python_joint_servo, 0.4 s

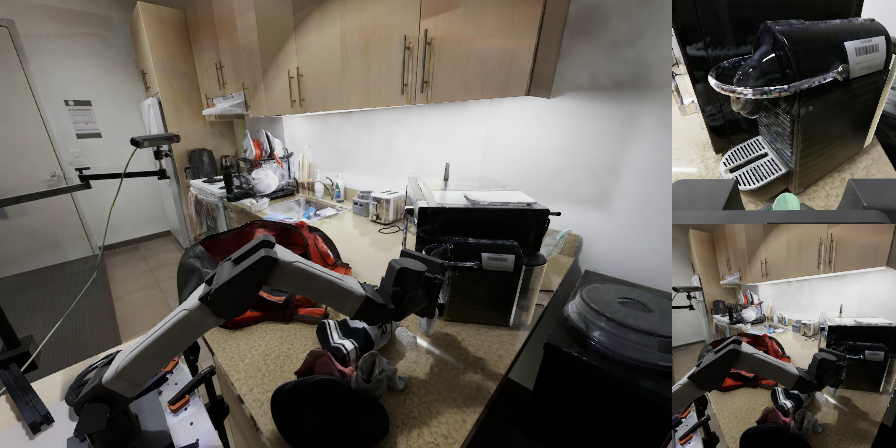R joints -27 145 111 19 -30 -6, 639 -238 256, 97 6 -23, 6 -100 -2, 23. Camera 83 -510 689, 63 70 -35, 73 -68 -4
arm.servo_j([-0.476, 2.539, 1.934, 0.337, -0.526, -0.111])
arm.gripper.move(0.023)

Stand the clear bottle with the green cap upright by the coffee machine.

arm.servo_j([-0.471, 2.568, 1.927, 0.378, -0.517, -0.109])
arm.gripper.move(0.012)
